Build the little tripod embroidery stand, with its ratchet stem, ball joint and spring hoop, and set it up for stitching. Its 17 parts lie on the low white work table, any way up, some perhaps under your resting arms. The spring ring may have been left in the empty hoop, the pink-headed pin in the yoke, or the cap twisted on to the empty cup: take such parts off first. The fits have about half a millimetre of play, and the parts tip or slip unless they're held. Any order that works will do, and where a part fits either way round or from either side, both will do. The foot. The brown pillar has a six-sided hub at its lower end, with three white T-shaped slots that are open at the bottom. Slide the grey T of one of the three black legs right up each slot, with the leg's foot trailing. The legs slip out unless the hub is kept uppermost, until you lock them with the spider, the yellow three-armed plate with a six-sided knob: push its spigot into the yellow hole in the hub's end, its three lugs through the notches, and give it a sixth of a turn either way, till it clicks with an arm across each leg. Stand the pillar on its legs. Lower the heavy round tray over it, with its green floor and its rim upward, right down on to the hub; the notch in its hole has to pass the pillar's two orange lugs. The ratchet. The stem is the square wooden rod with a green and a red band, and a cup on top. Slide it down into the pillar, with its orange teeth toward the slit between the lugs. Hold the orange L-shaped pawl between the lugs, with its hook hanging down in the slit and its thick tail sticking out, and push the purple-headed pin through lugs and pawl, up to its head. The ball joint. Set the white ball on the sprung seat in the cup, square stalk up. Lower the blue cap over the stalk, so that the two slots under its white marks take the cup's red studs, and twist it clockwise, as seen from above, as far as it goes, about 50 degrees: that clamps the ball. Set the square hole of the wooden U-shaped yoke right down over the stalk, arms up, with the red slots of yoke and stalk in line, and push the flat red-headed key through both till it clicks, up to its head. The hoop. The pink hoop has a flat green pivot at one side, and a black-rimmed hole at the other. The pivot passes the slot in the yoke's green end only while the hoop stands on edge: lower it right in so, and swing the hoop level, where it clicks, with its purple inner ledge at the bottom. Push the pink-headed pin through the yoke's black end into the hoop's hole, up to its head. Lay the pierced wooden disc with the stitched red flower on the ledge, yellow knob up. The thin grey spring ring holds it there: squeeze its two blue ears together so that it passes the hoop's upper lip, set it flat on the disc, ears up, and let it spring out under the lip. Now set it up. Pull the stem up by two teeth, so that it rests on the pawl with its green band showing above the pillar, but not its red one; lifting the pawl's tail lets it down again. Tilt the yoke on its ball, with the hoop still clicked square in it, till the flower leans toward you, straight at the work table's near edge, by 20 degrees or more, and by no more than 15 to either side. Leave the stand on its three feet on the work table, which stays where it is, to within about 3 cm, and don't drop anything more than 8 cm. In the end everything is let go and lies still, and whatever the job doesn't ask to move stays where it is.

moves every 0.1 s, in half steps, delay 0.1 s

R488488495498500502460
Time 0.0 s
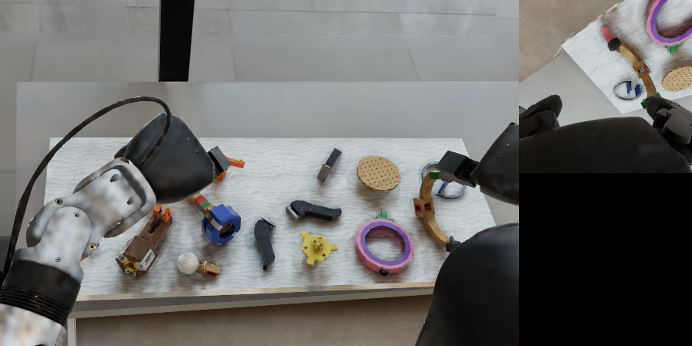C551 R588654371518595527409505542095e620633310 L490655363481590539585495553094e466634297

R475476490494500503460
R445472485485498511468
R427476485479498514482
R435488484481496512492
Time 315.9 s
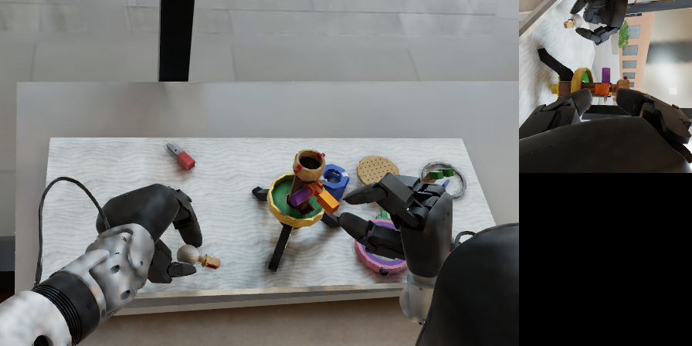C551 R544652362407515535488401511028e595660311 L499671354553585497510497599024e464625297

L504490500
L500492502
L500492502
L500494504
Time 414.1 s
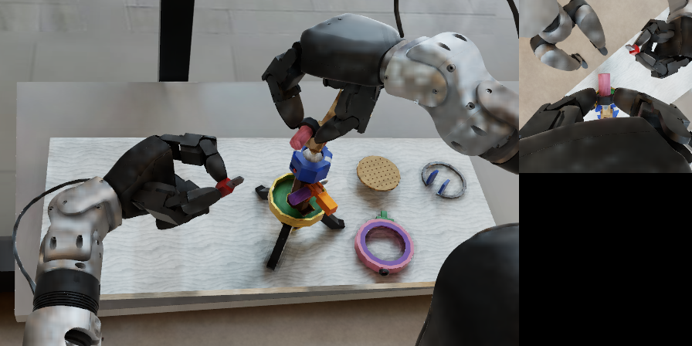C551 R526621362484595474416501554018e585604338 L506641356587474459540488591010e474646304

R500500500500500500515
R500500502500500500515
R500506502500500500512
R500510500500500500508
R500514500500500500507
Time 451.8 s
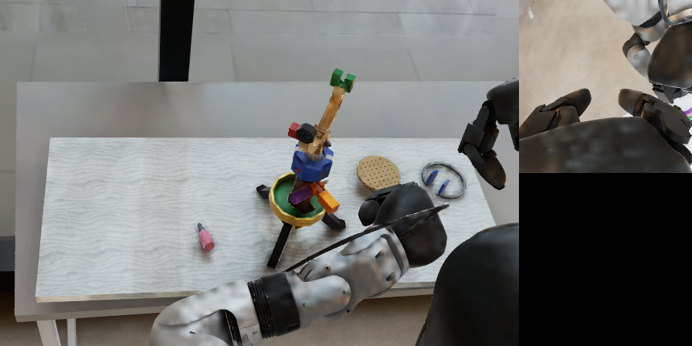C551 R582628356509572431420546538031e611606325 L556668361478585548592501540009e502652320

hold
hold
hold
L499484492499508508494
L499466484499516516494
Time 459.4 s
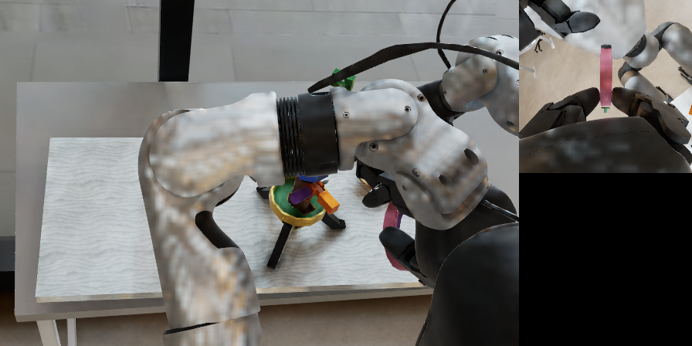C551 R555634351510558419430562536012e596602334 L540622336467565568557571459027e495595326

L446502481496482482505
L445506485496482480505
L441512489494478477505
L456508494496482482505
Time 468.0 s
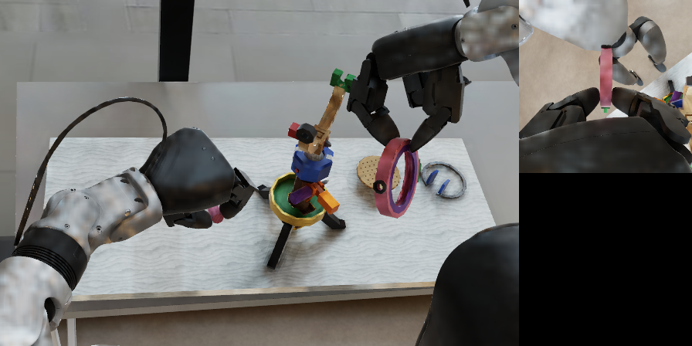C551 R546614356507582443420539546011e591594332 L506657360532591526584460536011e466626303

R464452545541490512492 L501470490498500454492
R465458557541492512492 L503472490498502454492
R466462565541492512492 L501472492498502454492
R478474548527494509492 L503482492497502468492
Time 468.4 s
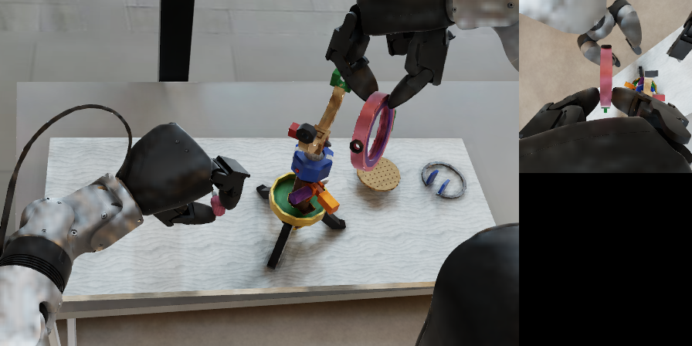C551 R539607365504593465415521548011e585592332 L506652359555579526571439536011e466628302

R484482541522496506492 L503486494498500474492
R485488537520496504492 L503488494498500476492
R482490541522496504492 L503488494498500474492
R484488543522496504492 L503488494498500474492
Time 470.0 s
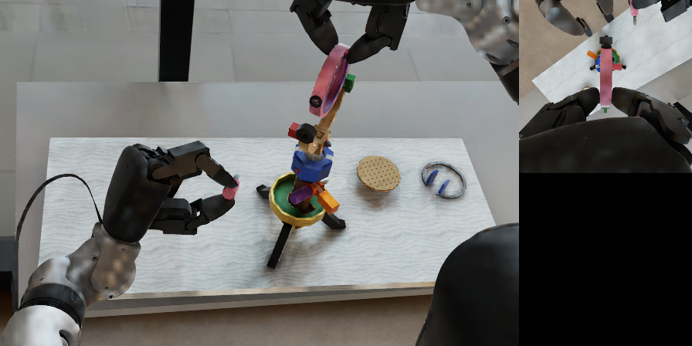C551 R533608377499599488411505545011e578595335 L508638354597504525495408538011e470641302

L501480488498502454492
L503480488498502454493
L503480488498504452493
L503480486496504451493
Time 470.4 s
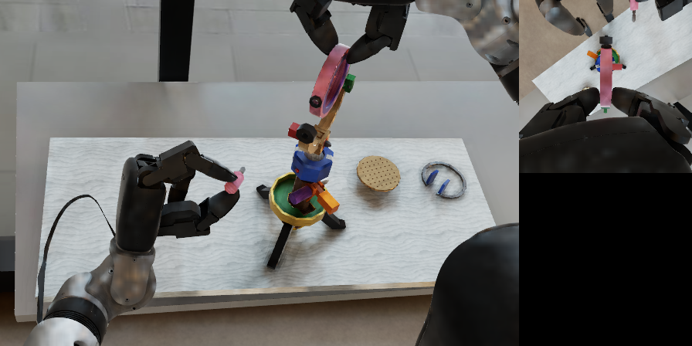C551 R533608377499599488411505545011e578595335 L508634353594478525469413538011e473645302

L503480486496504451493
L505482486496504453493
L505482488498502454493
L505484488498502454493
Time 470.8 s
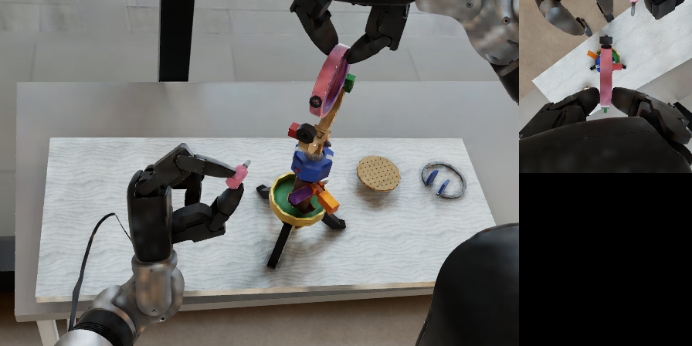C551 R533608377499599488411505545011e578595335 L508630352584452524446425539011e476650301

L505484488498502458493
L507486489497504462493
L507490491497504470493
L507492491497504472493
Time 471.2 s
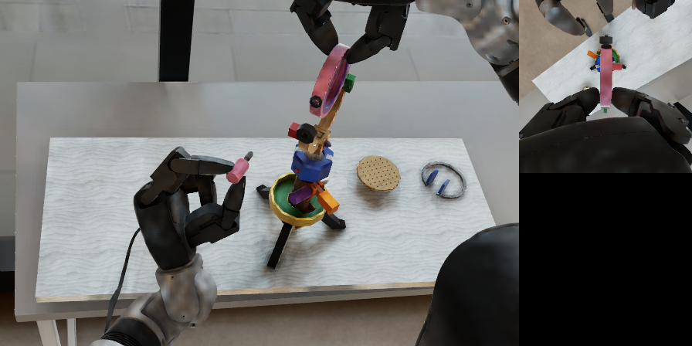C551 R533608377499599488411505545011e578595335 L508627351570433525430441539011e480654301

L507490491497504472493
L509490489497504470493
L509494491498504480493
L509500493499504492493
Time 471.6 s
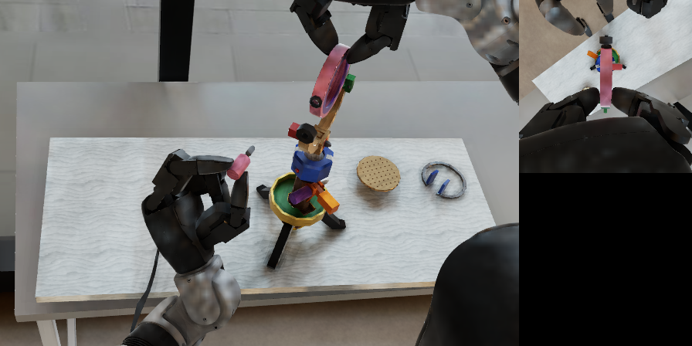C551 R533608377499599488411505545011e578595335 L508625350558423526421454540011e482656301

L509504495
L509504495
L509504495
L511504495
L508506497
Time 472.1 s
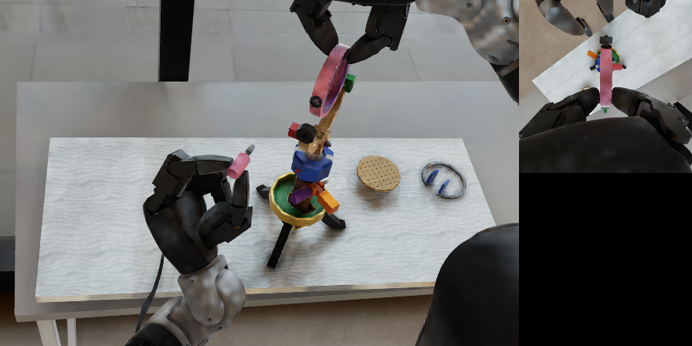C551 R533608377499599488411505545011e578595335 L508624350558422526421454540011e483656300

L506504497
L504502496
L502502498
hold
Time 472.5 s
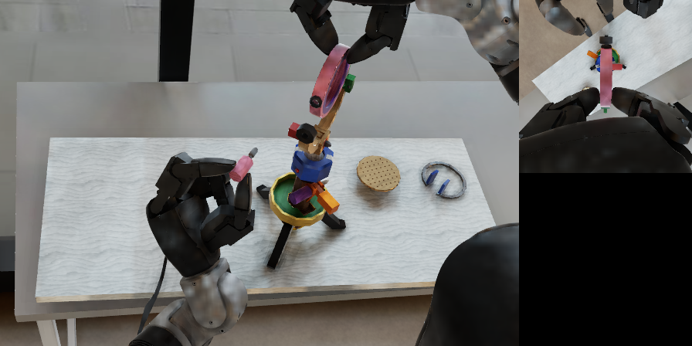C551 R533608377499599488411505545011e578595335 L509625349558423525421454541011e483656300

hold
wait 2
R500502500
R500506500
R500510500
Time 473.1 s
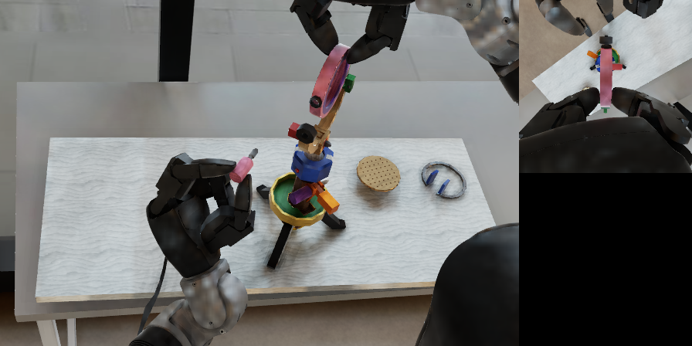C551 R533609377499599488411505545011e578595335 L509625349558423525421454541011e483656300

R500510500
R500508500
R500508500
R500508500
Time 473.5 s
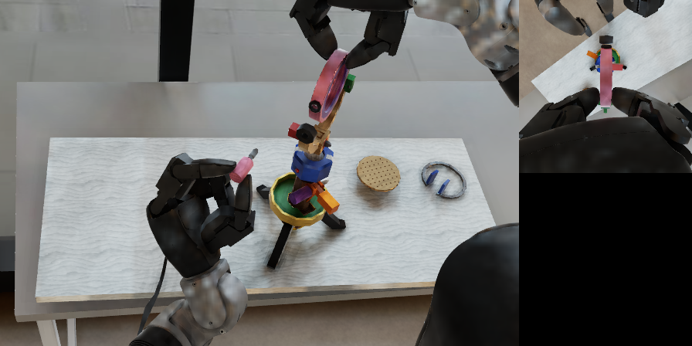C551 R533610377499599488411505545011e579596335 L509625349558423525421454541011e483656300

R500506500
R500506500
R500508500
R500510500
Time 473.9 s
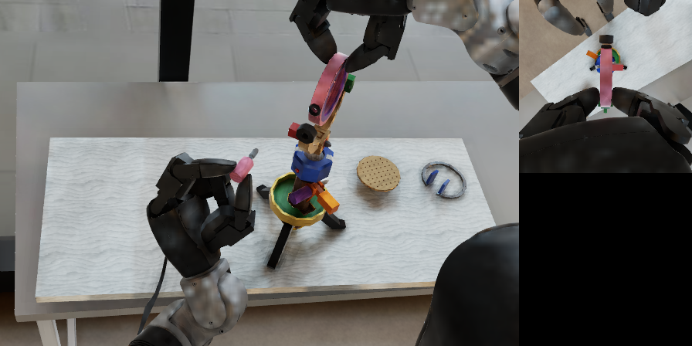C551 R533612377499599488411505545011e580597335 L509625349558423525421454541011e483656300

R500510500
R500510500
R500508500
R500504500
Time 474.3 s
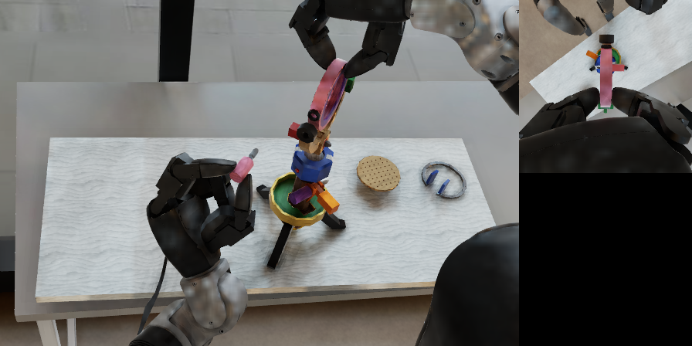C551 R533614377499599488411505545011e581597336 L509625349558423525421454541011e483656300

hold
hold
hold
R500504500
R500508500
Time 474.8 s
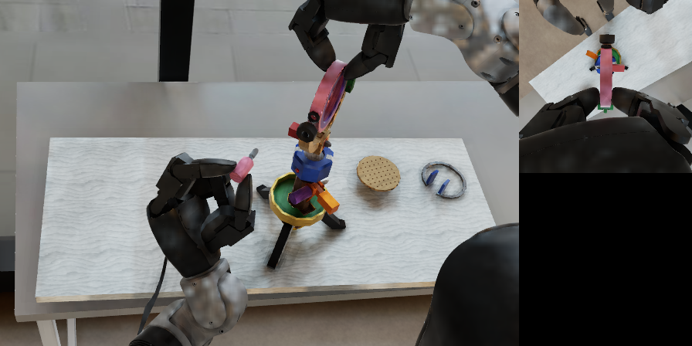C551 R533614378499599488411505545011e582598336 L509625349558423525421454541011e483656300

R498510498
R498510498
R498506498
hold
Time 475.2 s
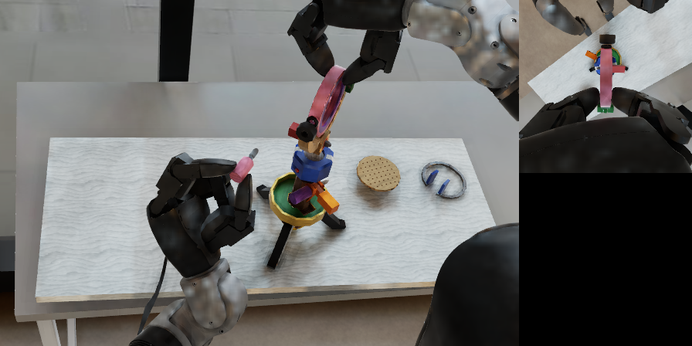C551 R533616377499599488411505545011e582598336 L509625349558423525421454541011e483656300

hold
hold
hold
R504498500505504512492
R506498501510506525492
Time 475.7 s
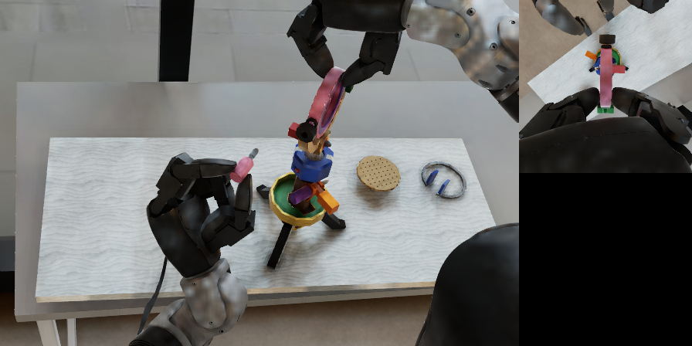C551 R534616378498599489411503546011e585599336 L509625349558423525421454541011e483656300

R505500494515504534492
R499500488517500536492
R499498486519500536492
R497496486519500534492
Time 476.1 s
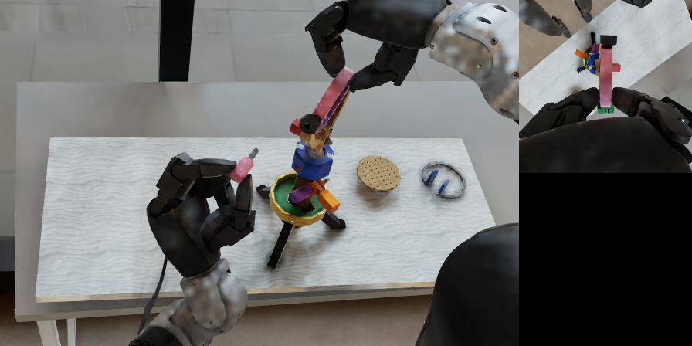C551 R536617378477597499415481549011e593602335 L509625349558423525421454541011e483656300

R493496489514498523492
R491494491507498513492
R490494495
R492494495
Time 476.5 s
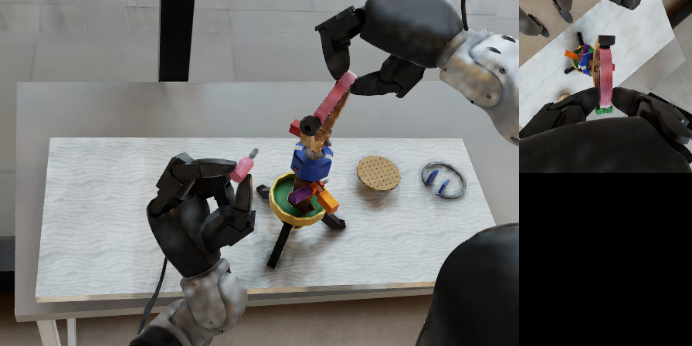C551 R536617377469595505417470548011e597605334 L509625349558423525421454541011e483656300

R494494495
R494496495
R494496497
R496496498
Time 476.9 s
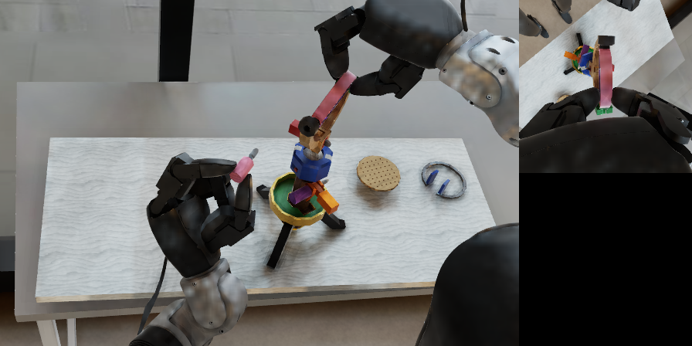C551 R536617377468595505418470548011e597605334 L509625349558423525421454541011e483656300

R498496500
hold
hold
hold
hold
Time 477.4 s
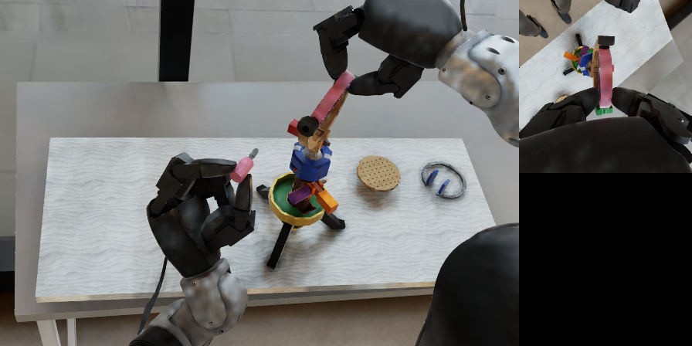C551 R536616377468594505418469548011e598606334 L509625349558423525421454541011e483656300

hold
R502500504497500510492
R501502510494500522492
R503504506501500530492
R506504501509502531492
R507506493515504530492
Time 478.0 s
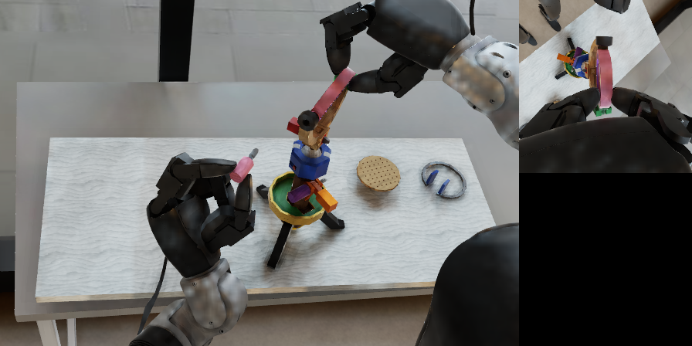C551 R537617378454588506424457548011e600609334 L509625349558423525421454541011e483656300

R503506490517504530492
R503506490519504530492
R503506490521502530492
R503508490522502528492
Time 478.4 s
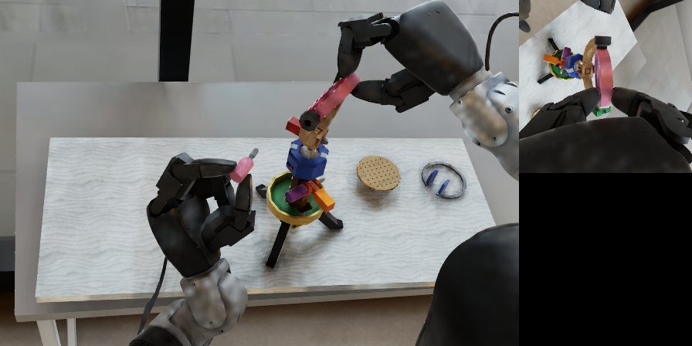C551 R538618377437576516436438545011e604615332 L509625349558423525421454541011e483656300

R503508492524504528492
R503506494514502517492
R500504496507502507492
R498504496
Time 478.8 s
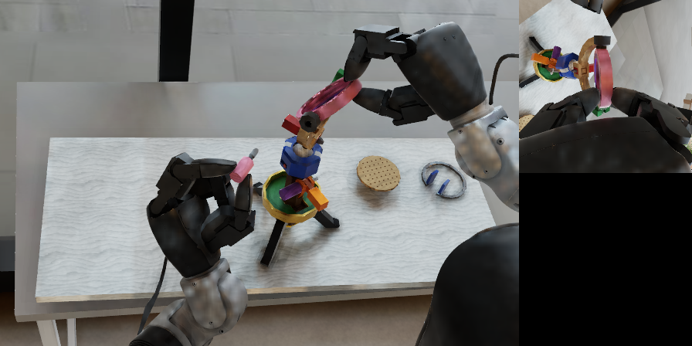C551 R539618376429566524446426540011e606620331 L509625349558423525421454541011e483656300

R498504496
R498504498
R498504498
R498504498
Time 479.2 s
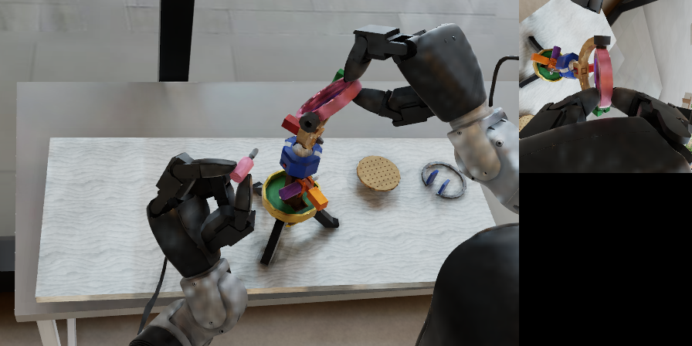C551 R538618376429566525446426540011e606620331 L509625349558423525421454541011e483656300

hold
hold
hold
hold
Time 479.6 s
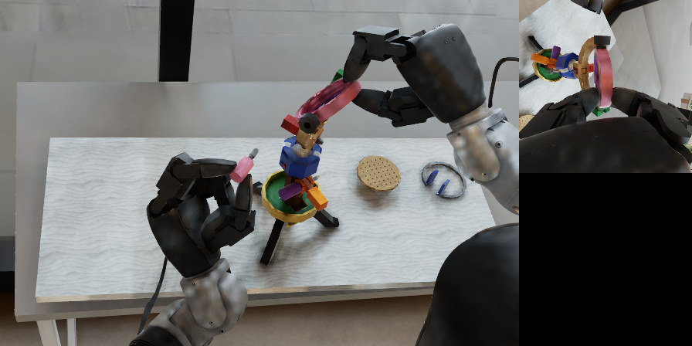C551 R538618376429565525446426539011e606619331 L509625349558423525421454541011e483656300

R500500502491498491492
R499498506481496484492
R497498508474496482492
R497496508471496483492
R497494508472496481492
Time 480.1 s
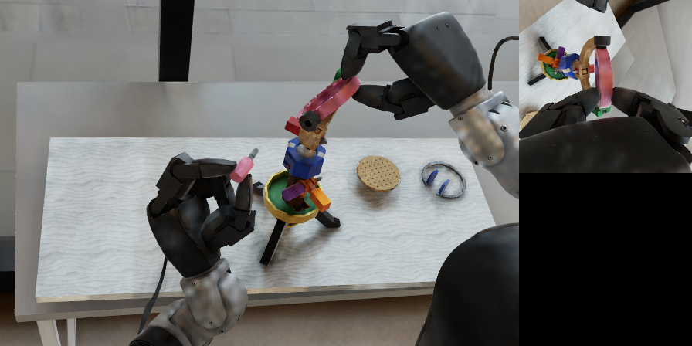C551 R538618377436575516437437546011e604616332 L509625349558423525421454541011e483656300

R497492508472494481492
R499494506481496488492
R502496502490500497492
R504496500
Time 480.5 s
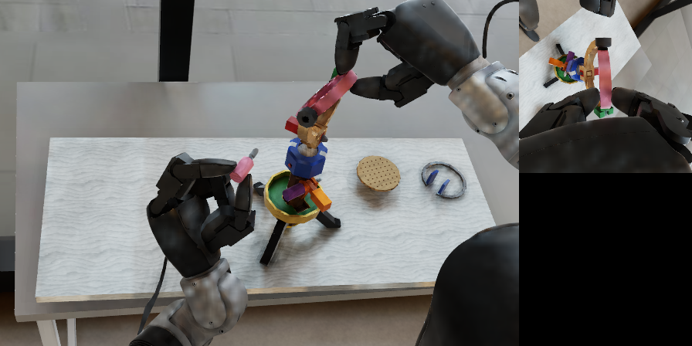C551 R537618378442581506431447550011e602613333 L509625349558423525421454541011e483656300

R502496500
R502496500
R502496498
R502496500
